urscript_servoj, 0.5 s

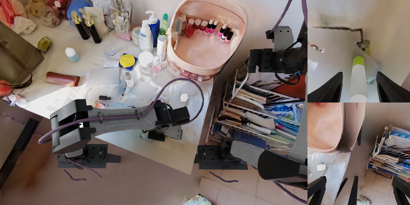R joints -14 74 91 -78 -7 -12, 279 -357 308, 50 1 -87, 1 -100 0, 90. L joints -74 109 76 -57 0 26, 93 -21 59, 0 1 -100, -98 18 0, 47. Camera -39 -5 796, 33 0 -94, 1 -100 0
servoj([-0.2375, 1.2980, 1.5948, -1.3619, -0.1191, -0.2167]) # right
rq_move(0) # right
servoj([-1.2975, 1.9070, 1.3337, -1.0011, 0.0006, 0.4558]) # left
rq_move(122) # left

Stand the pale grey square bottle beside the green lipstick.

servoj([-1.0780, 1.8030, 1.4864, -1.2564, -0.0050, 0.7038]) # left
rq_move(96) # left
